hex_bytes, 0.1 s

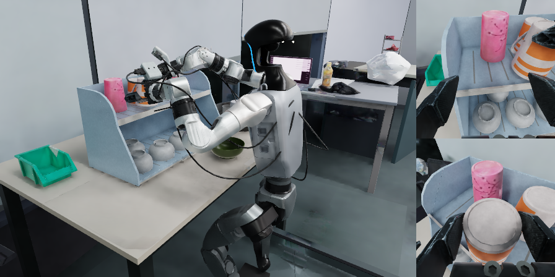R -224 217 1086, -93 37 -8, -7 3 100, 63. L -220 240 958, -72 27 64, 66 0 75, 83. Camera 528, 0 37 93, 100 0 0

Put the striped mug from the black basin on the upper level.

80780582A7F77DD80575B800800800800800800000
